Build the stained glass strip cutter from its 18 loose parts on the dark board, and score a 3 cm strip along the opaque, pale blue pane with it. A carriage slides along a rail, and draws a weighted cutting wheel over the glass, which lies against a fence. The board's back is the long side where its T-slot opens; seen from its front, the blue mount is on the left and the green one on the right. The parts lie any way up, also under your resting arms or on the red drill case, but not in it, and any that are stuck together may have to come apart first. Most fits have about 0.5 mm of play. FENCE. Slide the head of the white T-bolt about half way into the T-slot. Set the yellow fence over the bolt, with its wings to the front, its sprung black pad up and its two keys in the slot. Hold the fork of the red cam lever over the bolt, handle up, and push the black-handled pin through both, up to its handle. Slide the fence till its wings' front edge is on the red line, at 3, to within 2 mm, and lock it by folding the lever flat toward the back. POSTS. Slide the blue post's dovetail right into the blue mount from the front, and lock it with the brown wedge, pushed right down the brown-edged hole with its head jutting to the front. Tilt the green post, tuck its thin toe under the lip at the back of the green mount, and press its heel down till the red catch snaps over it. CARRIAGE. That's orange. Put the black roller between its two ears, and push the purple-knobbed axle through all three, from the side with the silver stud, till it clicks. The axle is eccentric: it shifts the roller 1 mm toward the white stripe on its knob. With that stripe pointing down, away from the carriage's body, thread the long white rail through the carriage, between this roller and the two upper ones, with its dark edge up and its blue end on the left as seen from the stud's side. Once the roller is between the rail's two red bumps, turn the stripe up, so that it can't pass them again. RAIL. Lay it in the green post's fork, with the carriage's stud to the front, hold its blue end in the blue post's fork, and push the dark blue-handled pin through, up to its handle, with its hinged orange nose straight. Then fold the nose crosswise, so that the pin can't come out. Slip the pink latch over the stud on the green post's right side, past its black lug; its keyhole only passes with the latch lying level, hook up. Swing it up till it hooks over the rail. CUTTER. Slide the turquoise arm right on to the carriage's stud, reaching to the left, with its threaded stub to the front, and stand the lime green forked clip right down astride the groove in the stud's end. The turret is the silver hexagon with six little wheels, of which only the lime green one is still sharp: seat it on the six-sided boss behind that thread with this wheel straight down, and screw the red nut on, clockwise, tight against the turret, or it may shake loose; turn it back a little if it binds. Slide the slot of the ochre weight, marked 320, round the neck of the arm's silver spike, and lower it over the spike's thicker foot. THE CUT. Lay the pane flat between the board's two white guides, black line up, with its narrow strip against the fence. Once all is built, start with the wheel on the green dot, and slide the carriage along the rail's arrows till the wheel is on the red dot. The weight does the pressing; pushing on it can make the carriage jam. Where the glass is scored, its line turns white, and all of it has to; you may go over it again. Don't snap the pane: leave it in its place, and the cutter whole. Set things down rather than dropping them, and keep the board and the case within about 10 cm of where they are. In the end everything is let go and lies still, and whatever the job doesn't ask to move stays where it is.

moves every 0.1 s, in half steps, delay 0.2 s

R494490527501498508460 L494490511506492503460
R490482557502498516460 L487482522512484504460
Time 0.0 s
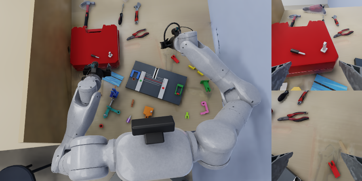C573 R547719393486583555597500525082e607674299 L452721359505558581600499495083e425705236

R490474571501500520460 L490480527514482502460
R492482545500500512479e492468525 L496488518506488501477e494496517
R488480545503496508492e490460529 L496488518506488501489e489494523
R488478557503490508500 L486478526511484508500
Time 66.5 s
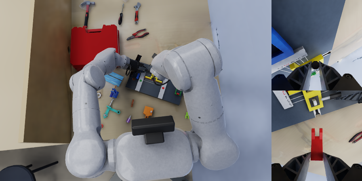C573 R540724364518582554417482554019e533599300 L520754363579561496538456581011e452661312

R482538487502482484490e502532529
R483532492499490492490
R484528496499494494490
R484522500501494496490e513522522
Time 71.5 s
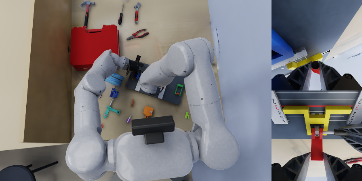C573 R532744362521578560406499533020e541620317 L522754363586551493530461587011e451673307

L506498499
L507498497
L507498497
L506498499
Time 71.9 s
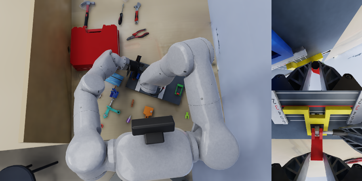C573 R532744362521578560406499533020e541620317 L522754362585552493530461587011e451674307

hold
hold
hold
hold
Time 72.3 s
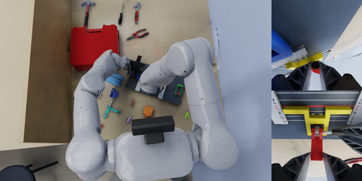C573 R532744362521578560406499533020e541620317 L523754362585552493531461587011e451674307

L504500499
L504498499
L505500497
L502500498
R500498500 L502500498500500498490
L504500499
R500498498 L506500499
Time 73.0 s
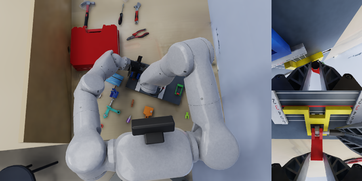C573 R532744362521578560406499533020e541620317 L524754362586551493530461587011e451674307

R500500498 L507500497
L508500497
R498502500 L507500497
R500502500 L504500499e495508495
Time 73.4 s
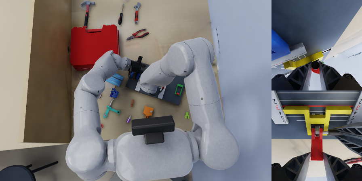C573 R532744362521578560406500533020e541620317 L525754361586550493530461587011e451674307

R500500502 L504498499e495508495
L504498499
R500498500 L505500497
R498500500 L507500497
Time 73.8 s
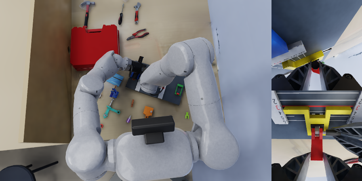C573 R532744362521578560406500533020e541620317 L525754361586551493530461587011e450675306

L506500499
L504500499
R500502500 L504498499
R500500500e510504503 L504498499
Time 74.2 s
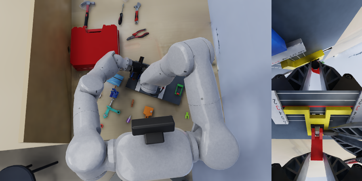C573 R532744362521578560406500533020e541620317 L527754361586550493530461587011e450675306

L504500499
L504500499
hold
hold
